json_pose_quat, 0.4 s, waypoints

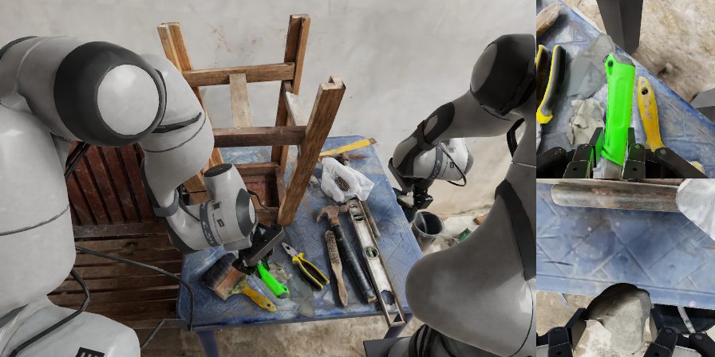R 513 -498 70, 1 0 -100, 99 11 1, 68. L 295 14 85, -23 -24 -94, -65 76 -3, 29. Camera -138 22 922, 68 -5 -73, -8 -100 -1
{"right": {"position": [0.513, -0.498, 0.070], "rotation": [0.006, 0.666, 0.746, 0.004], "gripper": 0.068}, "left": {"position": [0.295, 0.014, 0.085], "rotation": [0.154, 0.342, -0.924, 0.075], "gripper": 0.029}}

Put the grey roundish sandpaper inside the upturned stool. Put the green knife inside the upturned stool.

{"right": {"position": [0.504, -0.492, 0.077], "rotation": [-0.005, 0.669, 0.744, 0.006], "gripper": 0.028}, "left": {"position": [0.295, 0.014, 0.095], "rotation": [0.158, 0.337, -0.925, 0.077], "gripper": 0.000}}
